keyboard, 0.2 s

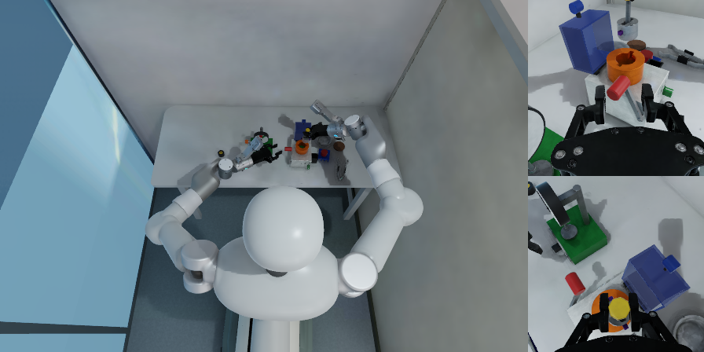R 196 1092 798, -60 67 43, 58 0 81, 19. L 59 1146 737, 86 14 48, 49 -1 -87, 33. Camera 1303, 0 89 47, 100 0 0

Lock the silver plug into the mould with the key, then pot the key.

R> a5 f6 s1 q2 x14 L> x1
